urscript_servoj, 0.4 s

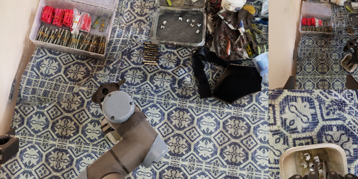R joints -42 -116 -110 -43 90 7, 476 73 27, 0 0 -100, 65 -76 0, 12. L joints -44 -53 -111 -86 70 41, 373 304 449, 48 0 -88, 0 -100 1, 87. Camera 336 11 1161, 22 3 -98, 15 -99 0
servoj([-0.7367, -2.0333, -1.9239, -0.7525, 1.5724, 0.1179]) # right
rq_move(220) # right
servoj([-0.7758, -0.9180, -1.9363, -1.4931, 1.2212, 0.7106]) # left
rq_move(1) # left

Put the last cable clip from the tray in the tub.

servoj([-0.7256, -1.8879, -1.8995, -0.9283, 1.5700, 0.1300]) # right
rq_move(97) # right
